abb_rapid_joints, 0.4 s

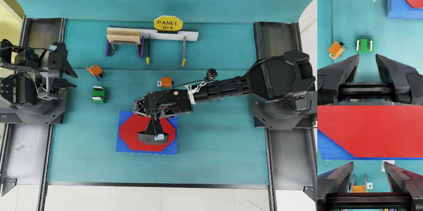R joints 7 29 -12 -5 75 -78, -47 6 94, 8 -2 -100, 5 100 -2, 49. L joints 10 -52 49 -6 63 11, 18 269 223, 0 -49 -87, -100 0 0, 25. Camera -205 1 869, 22 0 -97, 2 -100 0
T_ROB_R: MoveAbsJ [7.1,29.2,-12.2,-4.5,75.1,-78.5], vmax, fine, tool0;
T_ROB_R: g_MoveTo 48.7;
T_ROB_L: MoveAbsJ [10.4,-52.5,48.8,-5.8,63.3,10.6], vmax, fine, tool0;
T_ROB_L: g_MoveTo 25.0;

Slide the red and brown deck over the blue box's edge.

T_ROB_R: MoveAbsJ [7.3,28.9,-11.9,-4.7,74.1,-77.6], vmax, fine, tool0;
T_ROB_R: g_MoveTo 49.2;
T_ROB_L: g_MoveTo 25.5;
